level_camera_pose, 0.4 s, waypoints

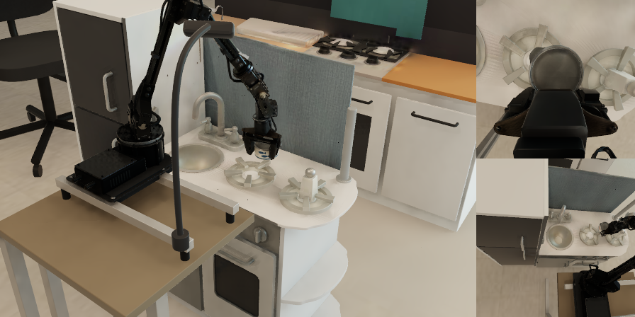R 57 625 1115, 4 100 8, 91 -1 -42, 53. Camera 732, 0 50 87, 100 0 0
R514656529504600508591499458053

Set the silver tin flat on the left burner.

R506661533500600501594500466048
